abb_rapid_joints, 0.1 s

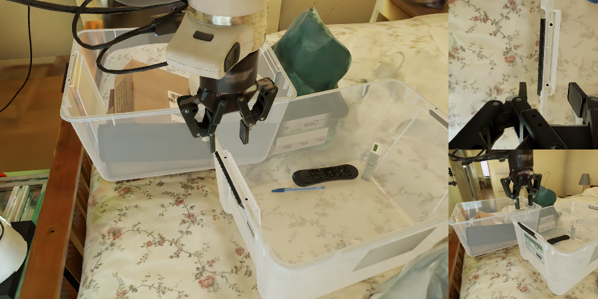R joints -12 -10 10 -122 2 113 74, 505 -19 299, 0 0 -100, 97 23 0, 50. Camera 458 -385 670, 8 68 -73, 99 -11 0
MoveAbsJ [-12.3,-9.7,9.6,-121.9,2.2,112.5,74.1], vmax, fine, tool0;
g_MoveTo 49.6;

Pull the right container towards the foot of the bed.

MoveAbsJ [-14.1,-6.0,8.5,-121.8,1.4,115.9,71.5], vmax, fine, tool0;
g_MoveTo 49.5;
